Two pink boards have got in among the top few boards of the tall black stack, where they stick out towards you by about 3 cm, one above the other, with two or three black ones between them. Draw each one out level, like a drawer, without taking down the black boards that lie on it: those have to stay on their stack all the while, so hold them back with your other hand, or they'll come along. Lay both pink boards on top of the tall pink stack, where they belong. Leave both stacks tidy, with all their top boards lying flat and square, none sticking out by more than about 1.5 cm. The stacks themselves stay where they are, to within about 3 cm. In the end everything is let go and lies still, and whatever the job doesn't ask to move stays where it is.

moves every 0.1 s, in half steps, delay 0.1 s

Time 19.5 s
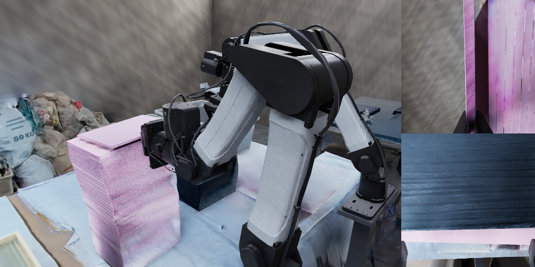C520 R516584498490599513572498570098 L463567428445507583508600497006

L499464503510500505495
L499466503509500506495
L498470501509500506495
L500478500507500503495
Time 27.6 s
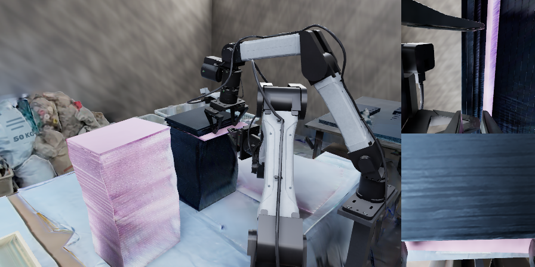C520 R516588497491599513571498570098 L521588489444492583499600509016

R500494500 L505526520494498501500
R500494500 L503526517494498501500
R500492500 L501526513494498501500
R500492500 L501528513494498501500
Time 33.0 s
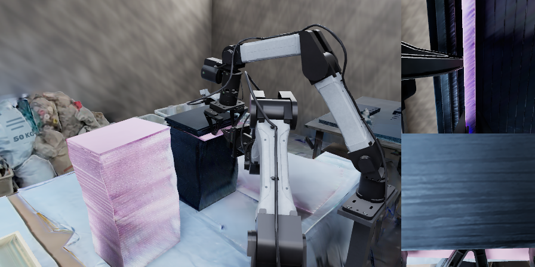C520 R516589498490599513572498570098 L516591501444493582497600507006

L500500500498500501495
R500500504 L510500497
R501500506 L517500494
R501500509 L534500486
R503498512 L547500481
R504498514 L565502468
R504498519 L582504457
R504498521 L591504449
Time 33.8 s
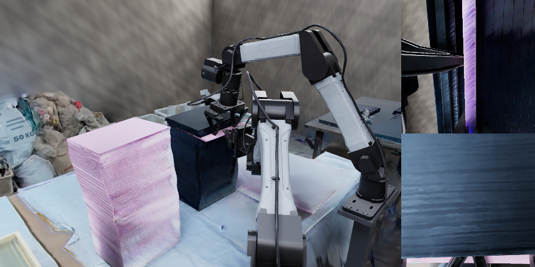C520 R516590497490599512571498570098 L518592499442492581497600507006

R500496528 L600502444
R498496527 L607502437496506500495
R495496526505504504500 L609502434496506500495
R492496526505504504500 L609500434496508500495
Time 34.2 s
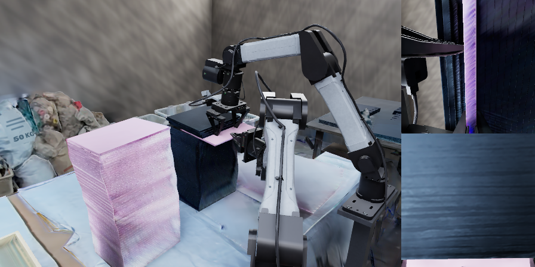C520 R518590497492599511571498571098 L523592494440491579496600508006

R491496527505502504500 L608498432496510500495
R488496526506502506500 L608496432496510500495
R489496525506502506500 L608496432496510500495
R489496525506504506500 L606494431496512500495
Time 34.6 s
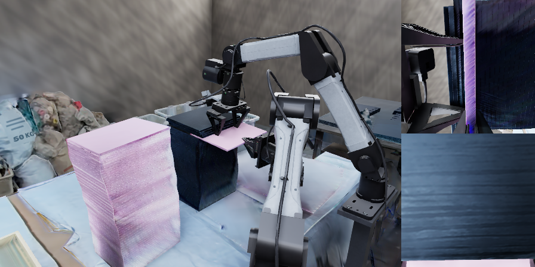C520 R518590498492599511571498571098 L533593485439492579496600508006

R490496522505504504500 L601494432497512502495
R493496519 L596490430497510502495
R495498510 L591486431496508500495
R499496505 L572464421
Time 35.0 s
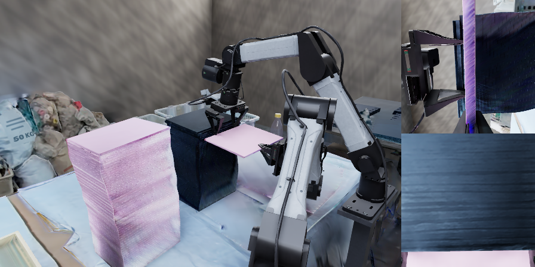C520 R517590500491599512571498570098 L544595477441493580496600506006

R499494505 L532440418504496495495
R499494505 L504430434508492493495
R499482503 L487420436508490493495
R499468503 L480422428505492492495
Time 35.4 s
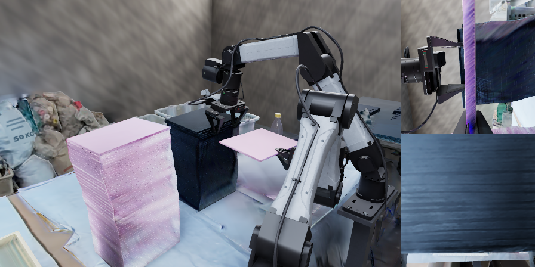C520 R517590500491599512571498570098 L554594465444495583495600503006

R501458502 L483420422505494492495
R502434496507500508500 L473406409506494491495
R505416490512500512500 L461402397505494492495
R511394479519500519500 L444400392504492491495
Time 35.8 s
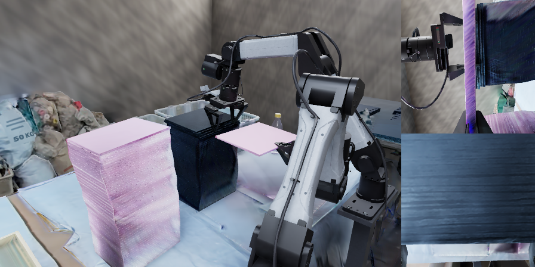C520 R516587501490599513571498570098 L550584454443495582495600502006

R512364474528500530500 L431402394505492490495
R515360467530500531500 L427420411507494489495
R521382461527500526500 L428436427507496489495
R520414460521500520500 L429450438506496491495
